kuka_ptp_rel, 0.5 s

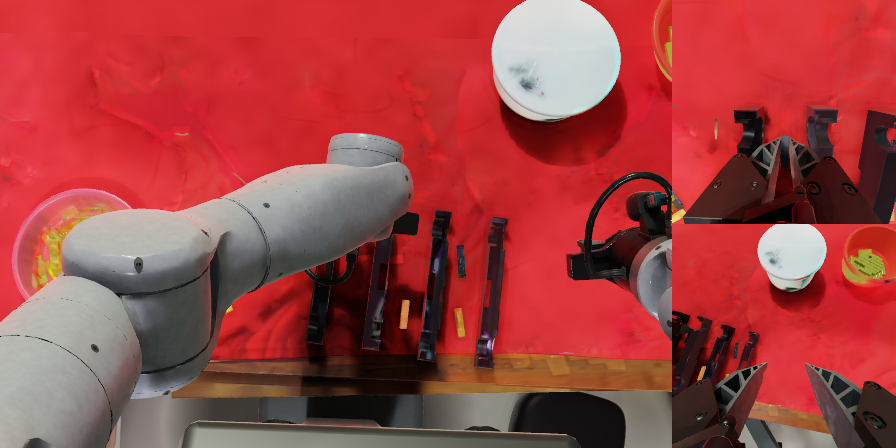R joints -93 -24 37 -105 78 22 -29, 261 -283 163, 33 5 -94, 15 -99 0, 43. L joints 58 -95 0 -30 -105 29 36, 288 -6 14, 0 0 -100, -10 -100 0, 9. Camera 98 14 1086, 19 1 -98, 4 -100 0

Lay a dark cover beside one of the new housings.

R: GRIP(44.4)
L: PTP_REL {A1 -0.06, A2 0.12, A3 0.18, A4 -0.09, A5 0.17, A6 0.15, A7 -0.18}
L: GRIP(23.6)
